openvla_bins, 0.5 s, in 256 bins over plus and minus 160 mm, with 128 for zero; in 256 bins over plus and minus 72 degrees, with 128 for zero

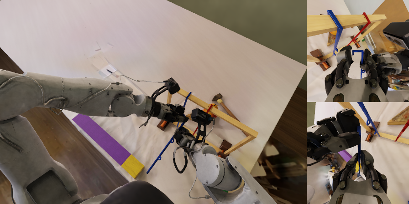R 95 117 656, -31 -30 90, 83 38 41, 7. L 116 56 647, 90 24 35, 22 44 -87, 33. Camera 868, 0 -50 -86

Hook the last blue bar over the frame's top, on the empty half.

128 129 128 128 128 128 0 128 128 127 128 128 128 116
